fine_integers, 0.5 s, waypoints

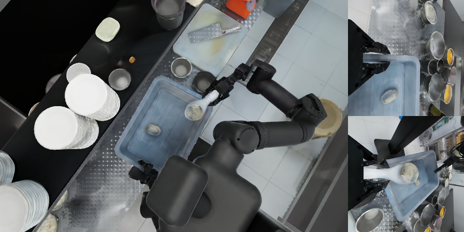R 133 -391 179, 21 58 -79, 96 -28 5, 45. L 244 106 117, 58 5 -81, 9 -100 0, 30. Camera 149 -95 1260, 8 -12 -99, -83 -56 0
13263,-39125,17875,-21277,-16282,-7784,4465,24404,10616,11705,-29621,-1301,-9458,2987

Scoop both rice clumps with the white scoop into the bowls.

9899,-49804,17667,-24335,-12820,-8689,0,24405,10624,11705,-29620,-1302,-9458,0
